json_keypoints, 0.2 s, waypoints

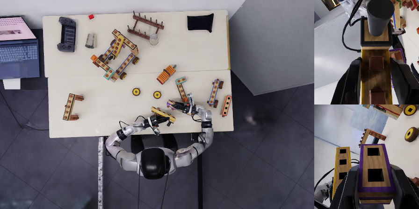R 293 -126 143, 31 95 6, 40 -7 -92, 31. L 223 -82 161, 21 -98 -4, 42 13 -90, 31. Camera 240 -24 1505, 5 -1 -100, -9 -100 0
{"right": {"points": [256.2, -239.7, 135.7, 283.3, -124.0, 166.1, 303.6, -127.8, 119.3]}, "left": {"points": [197.1, 34.8, 165.2, 233.4, -79.1, 137.8, 212.1, -85.5, 183.8]}}

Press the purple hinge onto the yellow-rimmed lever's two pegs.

{"right": {"points": [268.0, -219.3, 113.1, 295.0, -107.5, 148.8, 303.3, -105.5, 130.7]}, "left": {"points": [197.1, 34.8, 165.5, 226.9, -81.1, 151.9, 218.6, -83.6, 169.9]}}
